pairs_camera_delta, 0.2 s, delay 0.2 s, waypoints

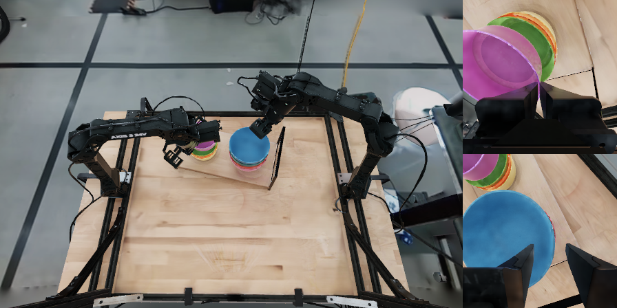R 113 -95 834, -30 35 89, 64 -62 46, 35. L -145 -33 845, -5 8 100, -63 77 -9, 2. Camera 932, 0 -42 -91

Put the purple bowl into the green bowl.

R: position x=+0 y=+0 z=+0 rotation rx=+0.0 ry=-0.5 rz=+0.2 grip=+1 | L: position x=-5 y=+6 z=+14 rotation rx=-0.1 ry=+0.0 rz=-0.4 grip=-2
